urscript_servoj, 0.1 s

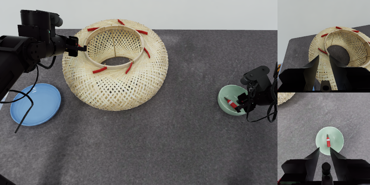R joints -20 88 66 -46 -14 -44, 340 -379 120, 42 10 -90, 44 -89 10, 32. L joints -8 98 91 -30 4 4, 492 220 245, 76 -18 -62, -23 -97 0, 31. Camera 0 0 700, 54 -1 -84, -1 -100 1
servoj([-0.3411, 1.5339, 1.1512, -0.8064, -0.2390, -0.7760]) # right
rq_move(164) # right
servoj([-0.1351, 1.7041, 1.5816, -0.5270, 0.0736, 0.0657]) # left
rq_move(168) # left

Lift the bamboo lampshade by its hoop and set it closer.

servoj([-0.3453, 1.6621, 1.2855, -0.9154, -0.2277, -0.8425]) # right
rq_move(171) # right
servoj([-0.1435, 1.8586, 1.7830, -0.6250, 0.0924, 0.0948]) # left
rq_move(169) # left
